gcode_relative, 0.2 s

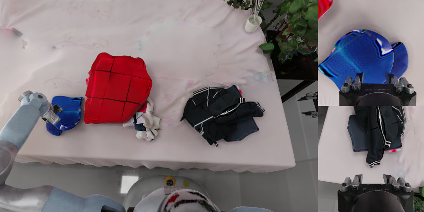R 439 -507 340, 25 7 -96, 93 27 27, 49. L 440 620 67, 15 18 -97, -79 62 -1, 50. Camera 122 59 1127, 35 1 -94, 4 -100 0

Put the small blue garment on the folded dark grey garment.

T1 G91 G1 X0.0 Y0.0 Z0.0 A0.0 B0.0 C0.0 S50.4
T2 G91 G1 X0.1 Y0.5 Z-1.8 A0.0 B0.0 C0.0 S50.2
